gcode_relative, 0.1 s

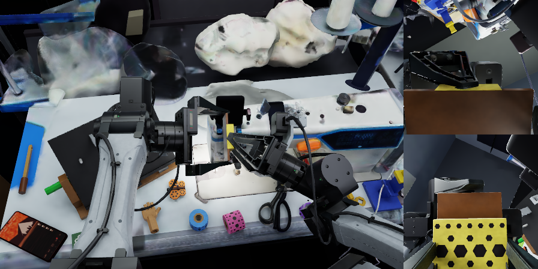R 256 2 294, 51 82 26, 46 -1 -89, 54. L 263 21 295, 4 -96 -27, 88 -9 46, 98. Camera -95 109 820, 58 -7 -81, -13 -99 0

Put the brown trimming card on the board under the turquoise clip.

T1 G91 G1 X0.0 Y0.0 Z0.0 A0.0 B0.0 C0.0 S41.5
T2 G91 G1 X-1.9 Y11.7 Z2.9 A0.0 B0.2 C-0.1 S98.2
